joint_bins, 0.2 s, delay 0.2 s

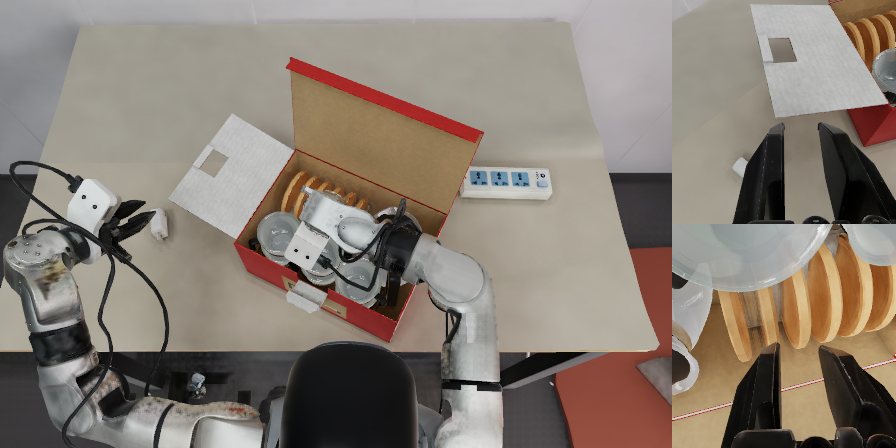R joints -105 -19 82 24 -12 6 73, 368 46 152, 50 2 -87, 38 89 24, 21. L joints -20 82 24 16 -28 42 -75, 308 316 231, 73 -44 -53, -59 -80 -14, 19. Camera -6 5 876, 43 4 -90, 6 -100 -1

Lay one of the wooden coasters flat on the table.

127 128 132 131 127 122 132 61 128 128 128 128 128 128 128 62
